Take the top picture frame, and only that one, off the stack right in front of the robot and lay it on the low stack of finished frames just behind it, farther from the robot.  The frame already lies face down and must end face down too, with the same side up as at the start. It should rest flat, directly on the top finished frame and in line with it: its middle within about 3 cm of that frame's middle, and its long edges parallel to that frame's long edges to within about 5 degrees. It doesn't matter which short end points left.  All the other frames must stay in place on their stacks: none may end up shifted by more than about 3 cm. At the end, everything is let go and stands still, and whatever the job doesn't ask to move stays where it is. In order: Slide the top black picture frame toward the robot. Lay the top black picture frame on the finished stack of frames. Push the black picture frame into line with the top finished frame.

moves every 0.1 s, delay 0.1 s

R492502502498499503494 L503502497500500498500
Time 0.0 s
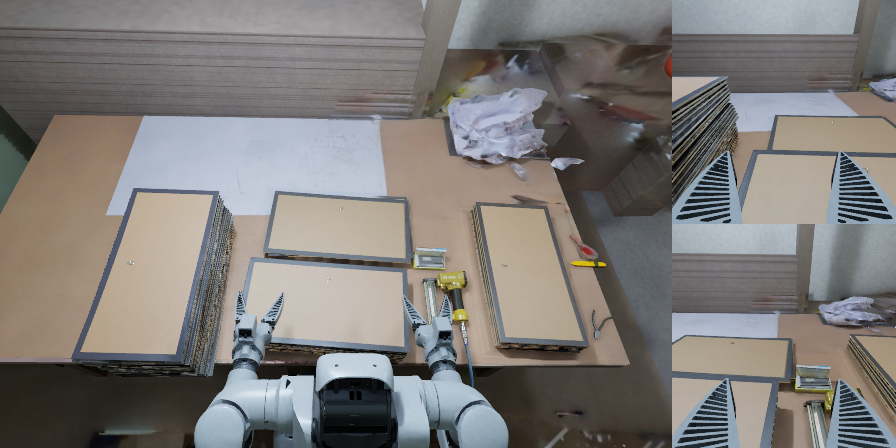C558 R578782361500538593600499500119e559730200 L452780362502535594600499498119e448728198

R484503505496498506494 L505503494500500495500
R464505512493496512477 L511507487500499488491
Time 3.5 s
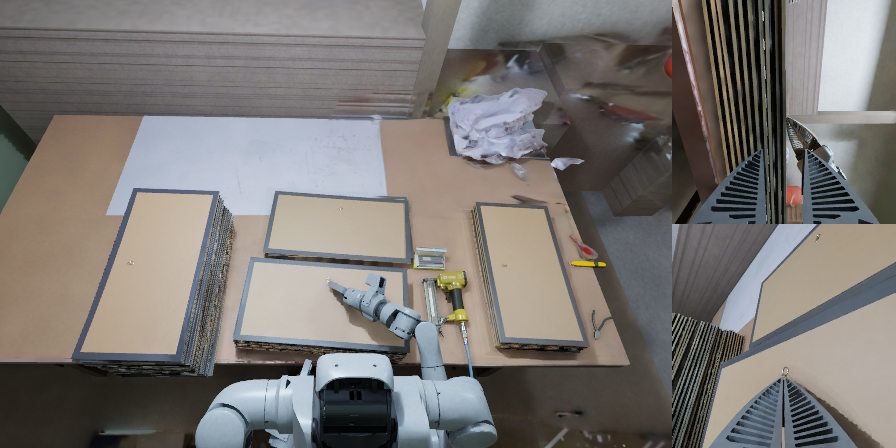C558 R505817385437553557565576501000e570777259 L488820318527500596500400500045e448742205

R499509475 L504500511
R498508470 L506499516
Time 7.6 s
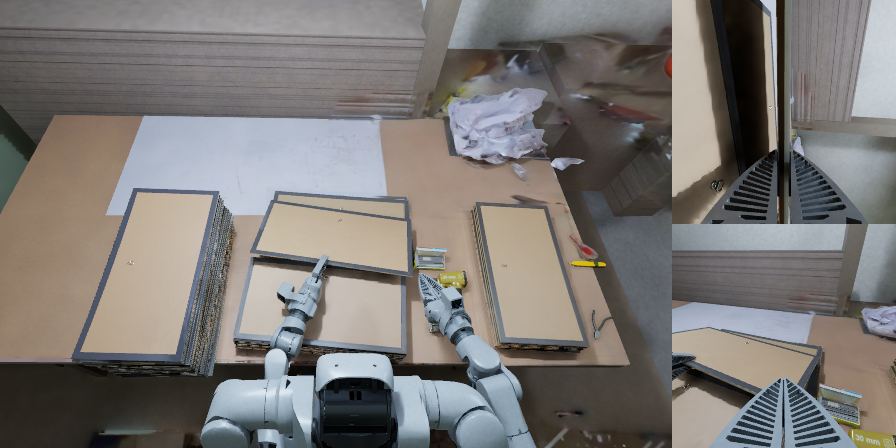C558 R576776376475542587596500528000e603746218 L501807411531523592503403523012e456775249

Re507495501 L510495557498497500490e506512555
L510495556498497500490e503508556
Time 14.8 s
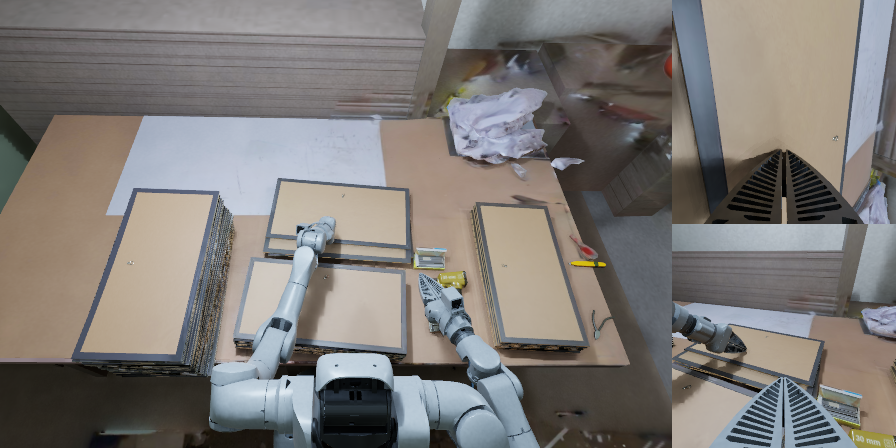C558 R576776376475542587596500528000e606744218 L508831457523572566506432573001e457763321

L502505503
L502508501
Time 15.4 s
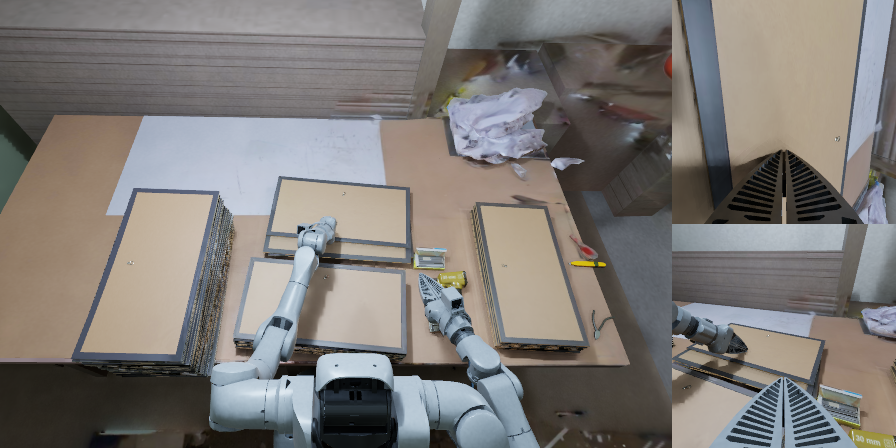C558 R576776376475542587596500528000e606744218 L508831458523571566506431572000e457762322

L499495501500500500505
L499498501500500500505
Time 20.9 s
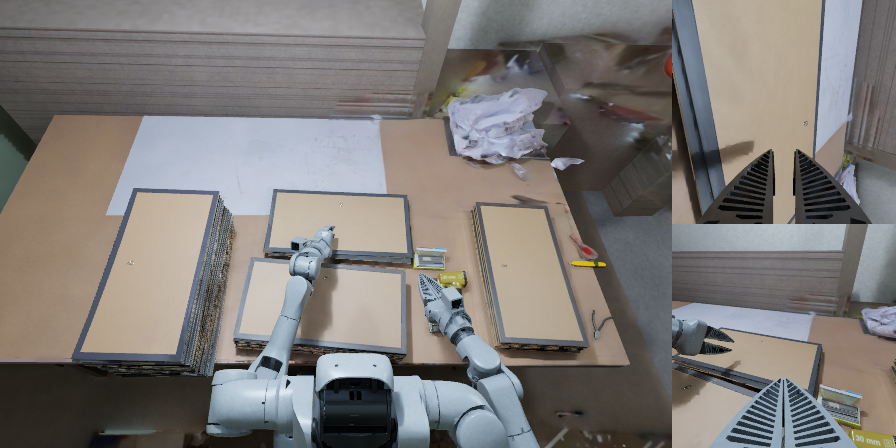C558 R576776376475542587596500528000e606744218 L506812438526560576502421561029e450775296

L499476481512501495520
L499484486508501497516
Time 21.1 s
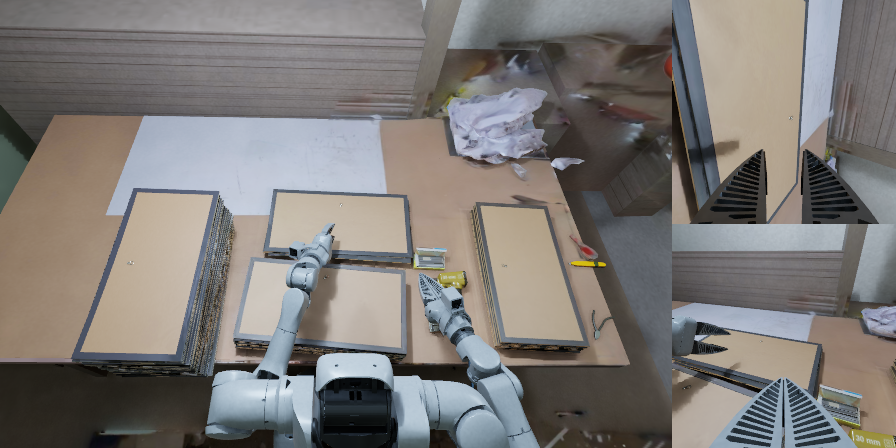C558 R576776376475542587596500528000e606744218 L506806434527551581499415553047e449777288

L500492490505501498508
L501496495503500499505
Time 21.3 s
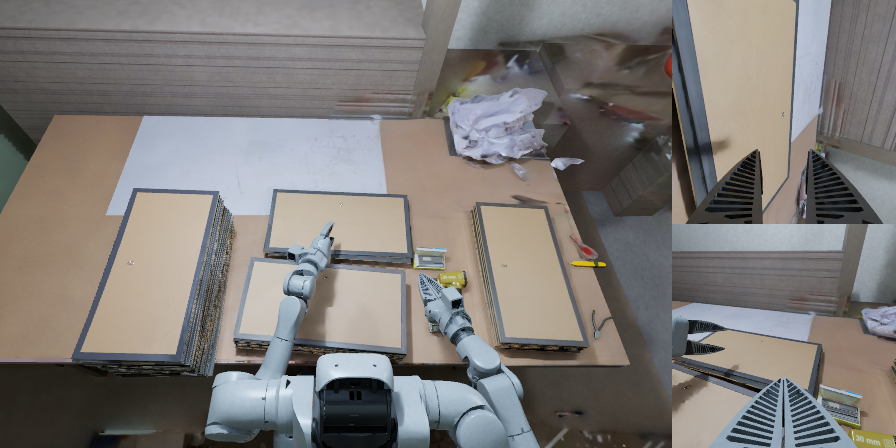C558 R576776376475542587596500528000e606744218 L506803432529546584497413549057e448778283

L500500497
hold
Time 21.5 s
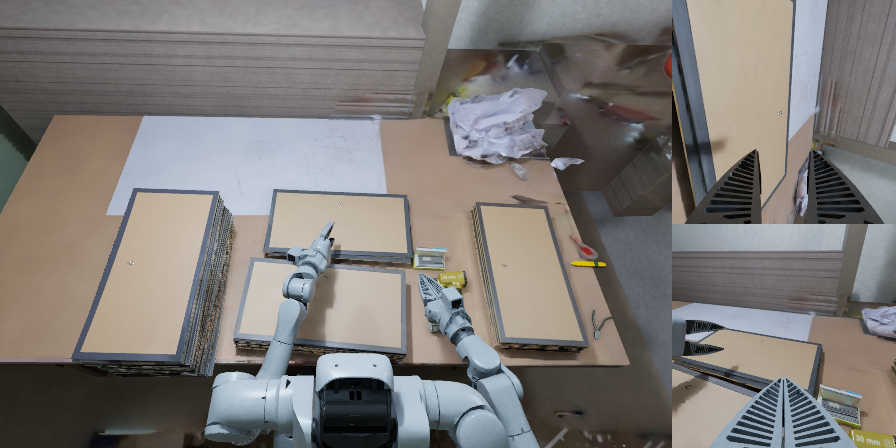C558 R576776376475542587596500528000e606744218 L506802431529545585497412548059e447778281

hold
hold
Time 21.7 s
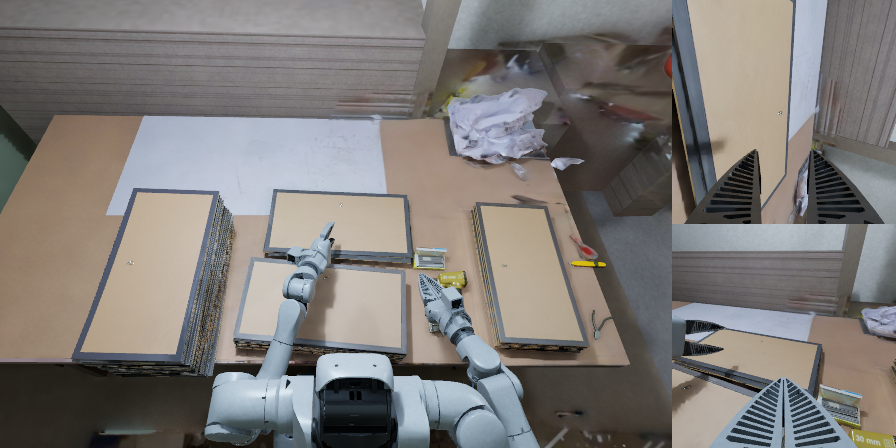C558 R576776376475542587596500528000e606744218 L506802431529545585497412548059e447778281

hold
hold
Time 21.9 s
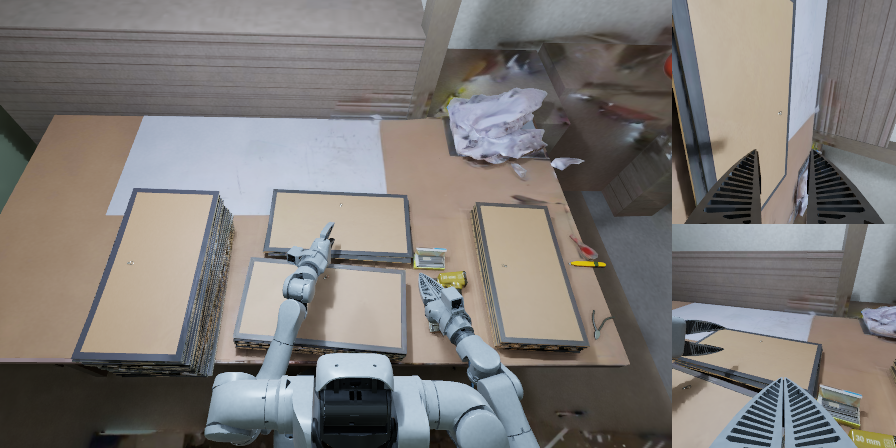C558 R576776376475542587596500528000e606744218 L506802431529545585497412548059e447778281

hold
hold
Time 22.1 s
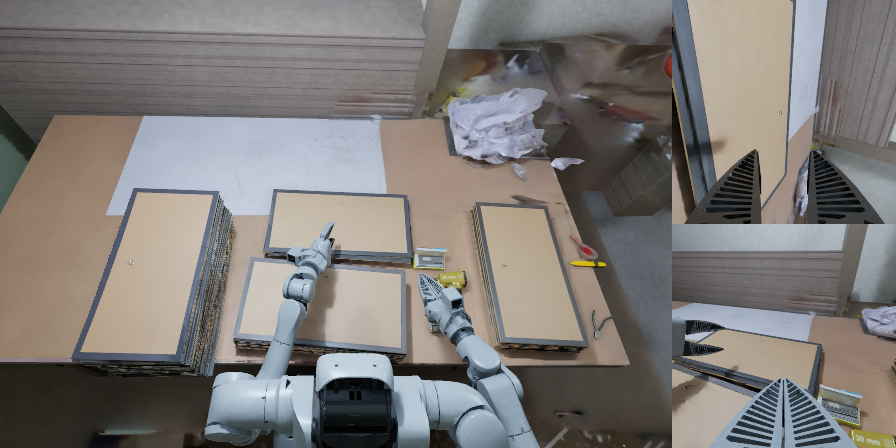C558 R576776376475542587596500528000e606744218 L506802431529545585497412548059e447778281

hold
hold
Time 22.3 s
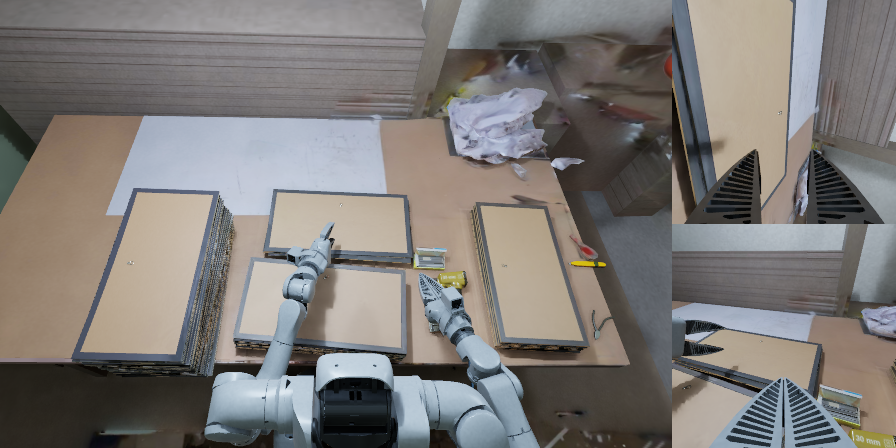C558 R576776376475542587596500528000e606744218 L506802431529545585497412547059e447778281

hold
hold
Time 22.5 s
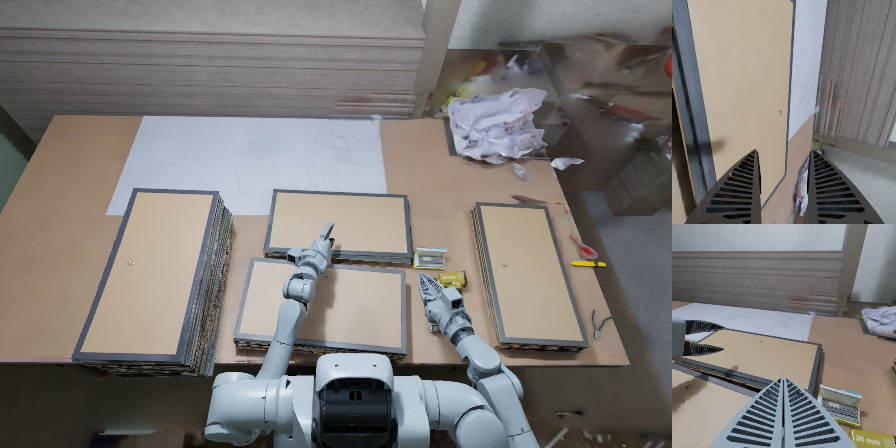C558 R576776376475542587596500528000e606744218 L506802431529545585497412547059e447778281

hold
hold
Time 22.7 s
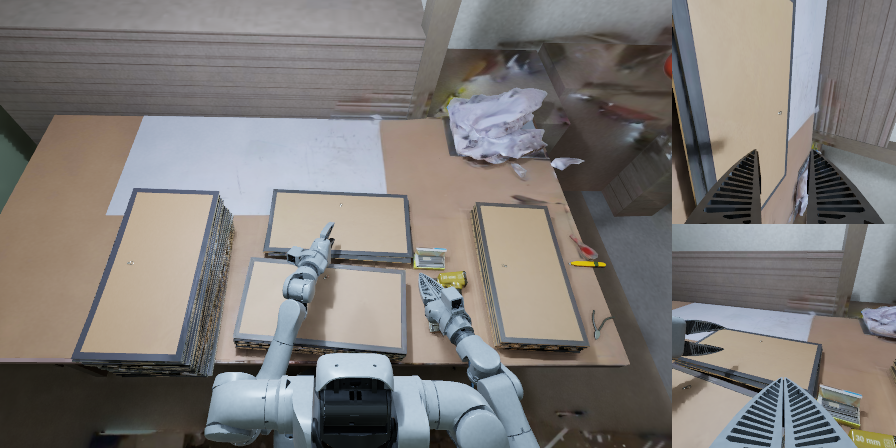C558 R576776376475542587596500528000e606744218 L506802431529545585497412547059e447778281

done
